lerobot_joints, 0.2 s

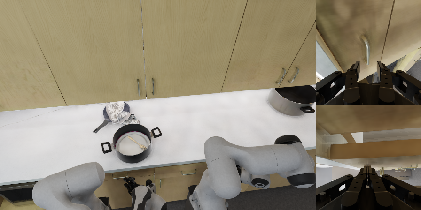R joints -95 79 16 -107 23 98 -119, 223 -442 -78, 43 90 6, -4 8 -100, 1. L joints 16 -93 -146 -135 -49 131 -52, 197 135 -88, 69 61 -38, -48 0 -88, 34. Camera -373 10 1149, 70 -9 -71, -13 -99 0
{"right_j1.pos": -95.5, "right_j2.pos": 79.3, "right_j3.pos": 16.0, "right_j4.pos": -107.1, "right_j5.pos": 23.4, "right_j6.pos": 98.4, "right_j7.pos": -119.0, "right_grip.pos": 1, "left_j1.pos": 15.6, "left_j2.pos": -93.0, "left_j3.pos": -145.6, "left_j4.pos": -134.6, "left_j5.pos": -49.2, "left_j6.pos": 131.0, "left_j7.pos": -51.7, "left_grip.pos": 40}

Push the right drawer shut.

{"right_j1.pos": -96.7, "right_j2.pos": 85.1, "right_j3.pos": 18.1, "right_j4.pos": -101.7, "right_j5.pos": 26.3, "right_j6.pos": 95.4, "right_j7.pos": -118.3, "right_grip.pos": 0, "left_j1.pos": 17.9, "left_j2.pos": -93.5, "left_j3.pos": -145.7, "left_j4.pos": -132.1, "left_j5.pos": -44.4, "left_j6.pos": 132.4, "left_j7.pos": -56.6, "left_grip.pos": 39}
